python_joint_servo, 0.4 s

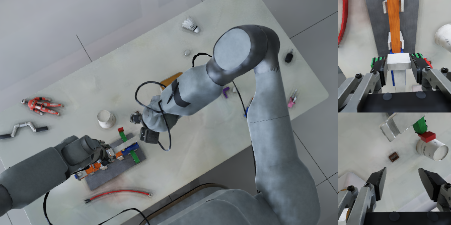R joints 41 73 -114 106 15 -25 -19, 438 -33 168, 34 17 -93, 47 82 32, 55. L joints -41 -58 117 -106 114 -24 -12, 375 118 154, 1 -26 -97, 100 4 1, 34. Camera 143 0 1365, 21 -12 -97, -48 -88 0
right.servo_j([0.721, 1.282, -1.997, 1.853, 0.268, -0.437, -0.337])
right.gripper.move(0.055)
left.servo_j([-0.719, -1.004, 2.035, -1.845, 1.984, -0.421, -0.217])
left.gripper.move(0.034)

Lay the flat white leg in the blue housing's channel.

right.servo_j([0.698, 1.412, -2.031, 1.706, 0.074, -0.260, -0.494])
left.gripper.move(0.000)
